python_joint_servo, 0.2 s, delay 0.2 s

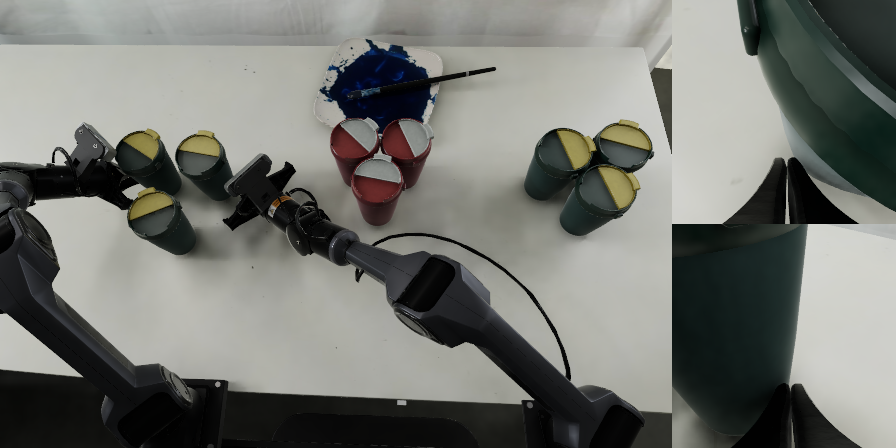R joints 47 155 -120 24 -12 -22, 422 265 34, 62 71 -34, 76 -66 0, 0. L joints 40 131 -85 -50 59 109, 423 473 41, 47 -44 -76, -66 -75 3, 0. Camera -2 -13 843, 38 10 -92, 6 -99 -8
right.servo_j([0.825, 2.714, -2.093, 0.420, -0.207, -0.378])
right.gripper.move(0.000)
left.servo_j([0.696, 2.291, -1.490, -0.871, 1.025, 1.900])
left.gripper.move(0.000)

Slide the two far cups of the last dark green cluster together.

right.servo_j([0.841, 2.750, -2.183, 0.576, -0.156, -0.536])
left.servo_j([0.682, 2.258, -1.445, -0.885, 0.991, 1.914])
